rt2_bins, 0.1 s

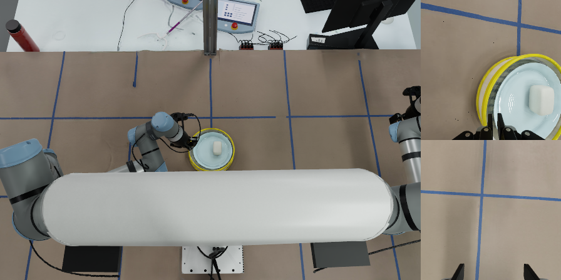R 453 -841 210, -1 -4 -100, 2 -100 4, 88. L 408 98 97, 0 -31 -95, 0 -95 31, 11. Camera -154 17 1636, 36 -1 -93, -2 -100 0

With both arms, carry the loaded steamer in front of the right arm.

0 128 128 128 128 128 128 0 128 128 128 135 128 128 199
